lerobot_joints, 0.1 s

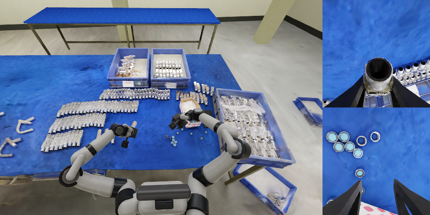R joints 26 148 55 -115 51 -20 -55, 465 -120 143, 5 31 -95, 73 64 25, 42. L joints 44 123 81 -127 -31 -53 -48, 444 209 112, 51 7 -86, 25 94 22, 28. Camera -69 18 1013, 63 -3 -77, -4 -100 2
{"right_j1.pos": 26.5, "right_j2.pos": 148.1, "right_j3.pos": 54.7, "right_j4.pos": -114.5, "right_j5.pos": 50.8, "right_j6.pos": -19.6, "right_j7.pos": -55.3, "right_grip.pos": 47, "left_j1.pos": 43.8, "left_j2.pos": 123.1, "left_j3.pos": 81.4, "left_j4.pos": -127.0, "left_j5.pos": -31.5, "left_j6.pos": -52.9, "left_j7.pos": -48.3, "left_grip.pos": 32}

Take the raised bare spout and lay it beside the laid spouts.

{"right_j1.pos": 26.9, "right_j2.pos": 150.9, "right_j3.pos": 53.5, "right_j4.pos": -113.0, "right_j5.pos": 49.0, "right_j6.pos": -17.7, "right_j7.pos": -56.2, "right_grip.pos": 48, "left_j1.pos": 45.6, "left_j2.pos": 118.1, "left_j3.pos": 80.1, "left_j4.pos": -125.8, "left_j5.pos": -33.2, "left_j6.pos": -51.3, "left_j7.pos": -48.3, "left_grip.pos": 0}
